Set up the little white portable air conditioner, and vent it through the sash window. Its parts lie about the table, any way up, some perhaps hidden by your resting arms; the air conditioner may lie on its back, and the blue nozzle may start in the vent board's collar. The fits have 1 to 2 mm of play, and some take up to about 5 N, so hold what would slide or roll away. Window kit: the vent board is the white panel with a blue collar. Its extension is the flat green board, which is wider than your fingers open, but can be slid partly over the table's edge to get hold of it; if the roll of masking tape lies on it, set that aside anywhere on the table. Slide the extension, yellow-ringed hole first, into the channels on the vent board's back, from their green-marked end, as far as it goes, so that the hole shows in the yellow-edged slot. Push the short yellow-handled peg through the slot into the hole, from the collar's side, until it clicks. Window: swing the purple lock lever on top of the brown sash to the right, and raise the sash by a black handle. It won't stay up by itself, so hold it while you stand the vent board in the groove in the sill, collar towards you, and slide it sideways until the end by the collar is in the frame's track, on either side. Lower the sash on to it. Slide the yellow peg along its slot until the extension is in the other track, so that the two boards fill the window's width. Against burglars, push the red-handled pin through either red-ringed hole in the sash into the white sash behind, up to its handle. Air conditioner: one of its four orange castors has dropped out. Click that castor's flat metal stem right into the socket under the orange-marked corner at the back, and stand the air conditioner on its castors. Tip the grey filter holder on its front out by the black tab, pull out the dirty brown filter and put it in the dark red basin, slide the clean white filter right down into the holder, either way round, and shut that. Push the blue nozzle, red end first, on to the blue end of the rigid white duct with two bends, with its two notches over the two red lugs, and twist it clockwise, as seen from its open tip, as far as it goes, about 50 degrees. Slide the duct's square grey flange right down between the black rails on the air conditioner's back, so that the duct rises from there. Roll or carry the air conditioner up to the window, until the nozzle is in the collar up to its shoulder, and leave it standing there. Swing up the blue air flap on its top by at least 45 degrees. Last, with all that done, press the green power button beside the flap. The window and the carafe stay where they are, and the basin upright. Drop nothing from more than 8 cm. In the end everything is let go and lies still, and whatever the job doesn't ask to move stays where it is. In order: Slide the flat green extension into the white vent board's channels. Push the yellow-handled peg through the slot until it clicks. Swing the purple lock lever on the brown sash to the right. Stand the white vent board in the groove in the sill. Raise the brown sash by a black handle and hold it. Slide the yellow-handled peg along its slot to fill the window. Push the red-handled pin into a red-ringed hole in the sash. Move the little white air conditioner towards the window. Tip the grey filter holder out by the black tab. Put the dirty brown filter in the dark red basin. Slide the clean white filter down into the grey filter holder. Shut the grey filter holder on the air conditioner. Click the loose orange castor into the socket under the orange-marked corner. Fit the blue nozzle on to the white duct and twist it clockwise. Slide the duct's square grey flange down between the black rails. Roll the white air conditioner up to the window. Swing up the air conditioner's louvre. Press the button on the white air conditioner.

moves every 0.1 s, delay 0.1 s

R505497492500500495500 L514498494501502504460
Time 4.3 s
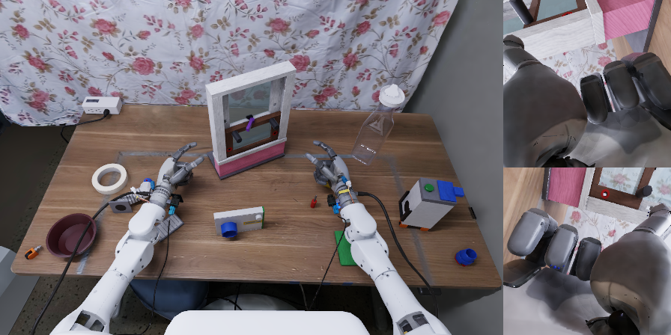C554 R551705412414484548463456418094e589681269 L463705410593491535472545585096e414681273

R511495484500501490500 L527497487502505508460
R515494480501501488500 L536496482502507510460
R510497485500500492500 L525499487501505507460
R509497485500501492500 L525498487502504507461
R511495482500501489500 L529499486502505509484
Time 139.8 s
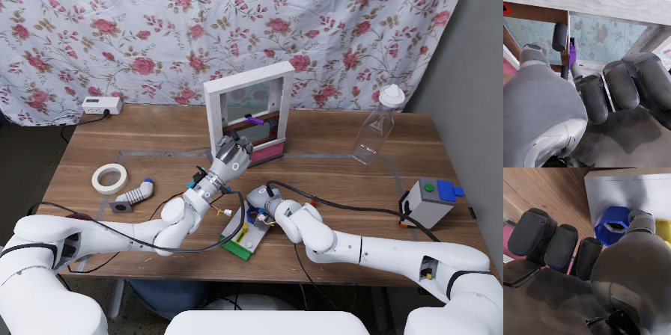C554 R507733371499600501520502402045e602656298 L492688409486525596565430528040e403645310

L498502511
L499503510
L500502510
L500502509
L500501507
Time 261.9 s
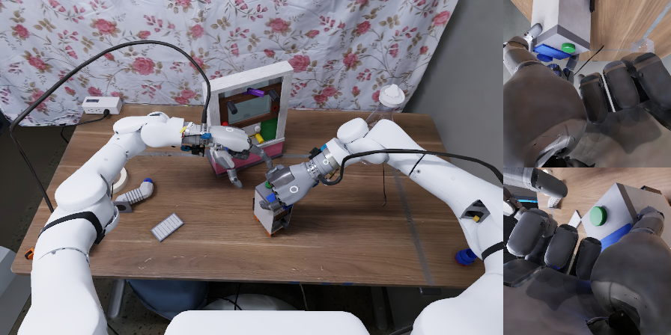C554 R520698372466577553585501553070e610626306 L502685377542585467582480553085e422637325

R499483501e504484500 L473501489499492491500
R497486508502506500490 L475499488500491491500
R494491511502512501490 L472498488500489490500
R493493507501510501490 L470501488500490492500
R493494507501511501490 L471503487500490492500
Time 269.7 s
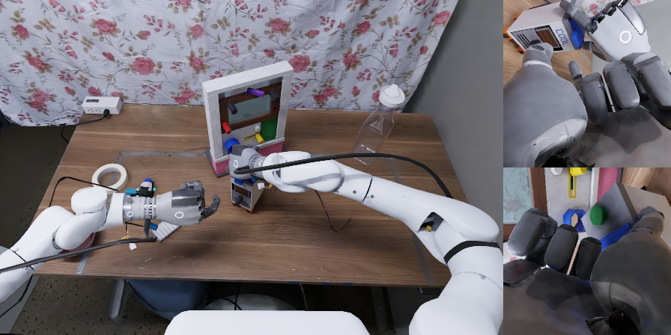C554 R504698391532576557587501450070e599640311 L474689363537540584592469474030e379641263

L517518504507507507500
L514521502504506505500
L512529504505506507500
L513534503505507507500
L511523501503505504500e505505513
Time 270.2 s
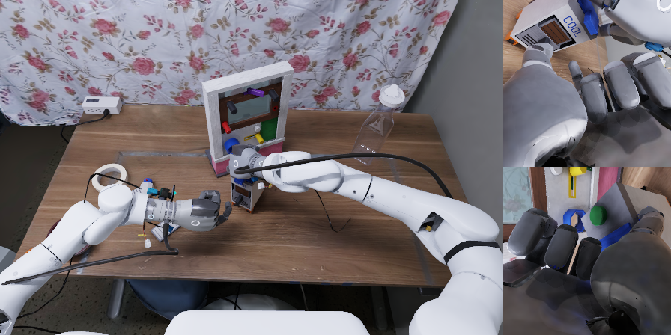C554 R504698391532576557587501450070e599640311 L481701365542535583590487460030e383650270

L508518502503504504500e503499513
L506519502504504505500
L505519501503503504500
L506515500501503503500
L504512501501502503500e501498509
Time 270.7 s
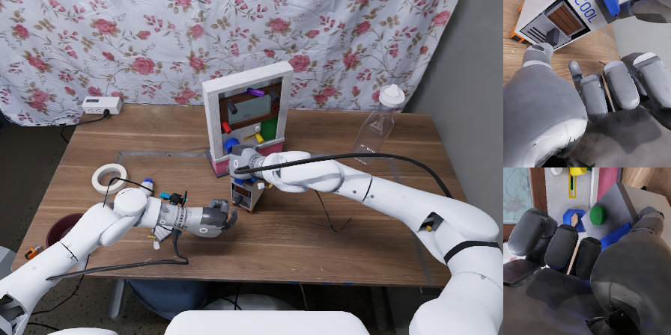C554 R504698391532576557587501450070e599640311 L485711366546534582588496453030e386653275

L503509501501501502500e499495509
L502509500501502502500
L501509501501502502500
L502508501501501502500
L502508501501501502500
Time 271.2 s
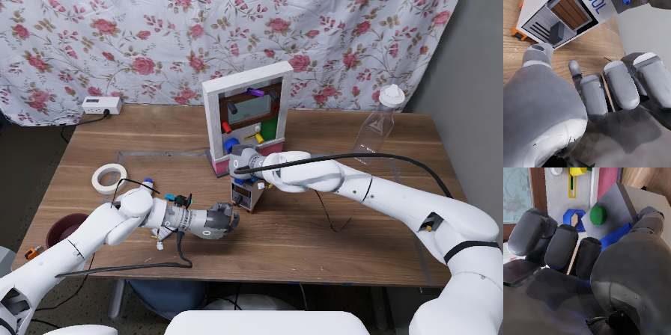C554 R504698391532576557587501450070e599640311 L487715366547533582587499451030e387653278

L502506500e499494507
L500503500e498492506
L498502500
hold
hold
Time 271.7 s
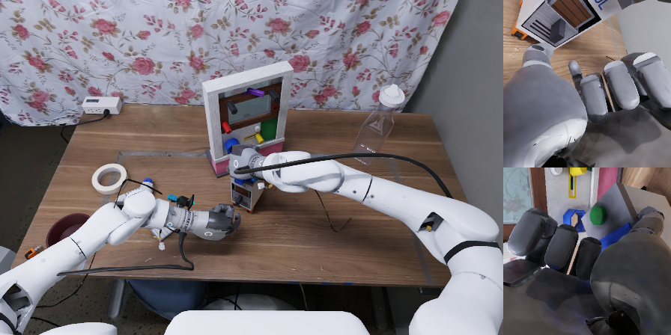C554 R504698391532576557587501450070e599640311 L487716366547533582587501450030e387653279

hold
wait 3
L504503509
L507506516
L510506518
L508505515
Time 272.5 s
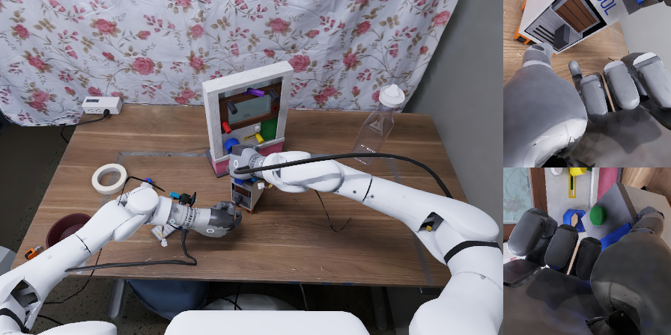C554 R504698391532576557587501450070e599640311 L488718370547533582587501450030e389654282

L507504511e506498515
L505502507499500500500e502494513
L504502506
L503502507
L504503506
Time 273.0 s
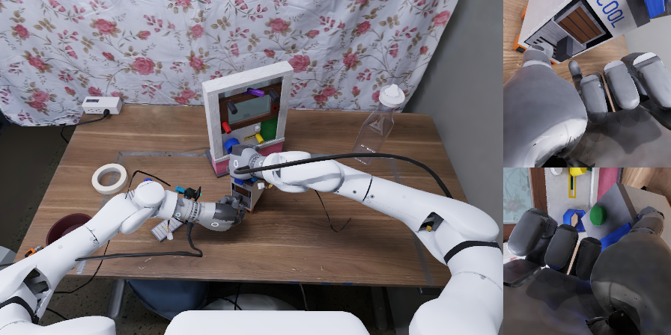C554 R504698391532576557587501450070e599640311 L491720375546534582587501450030e392655287

L505503505
L505503505e503497509
L504502503e501494509
L501501502
hold
